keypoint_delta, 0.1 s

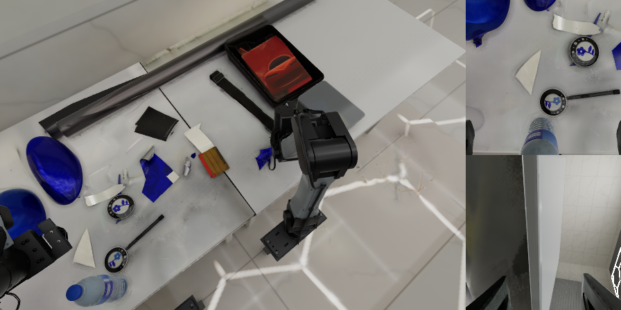R 287 731 485, 80 22 56, 15 -97 17, 52. L -378 510 43, -28 89 36, 79 0 61, 98. Camera 810, 0 90 43, 100 0 0

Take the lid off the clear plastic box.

R503493510493504509495495508
